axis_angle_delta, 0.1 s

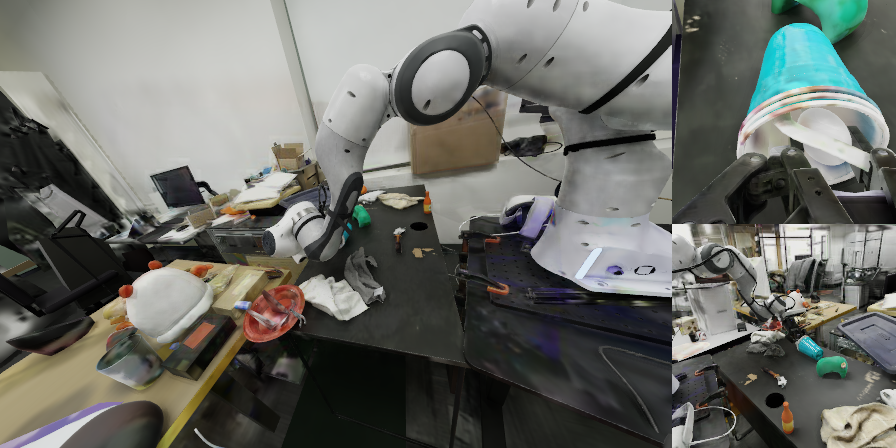R 651 12 45, 1 -84 -54, -100 -4 4, 35. Camera 227 539 463, 54 -70 -46, -84 -50 -22

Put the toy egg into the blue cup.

position: 0.7 -0.8 -0.4; rotation: -0.24 -0.89 0.39 2.3; gripper: 0.0
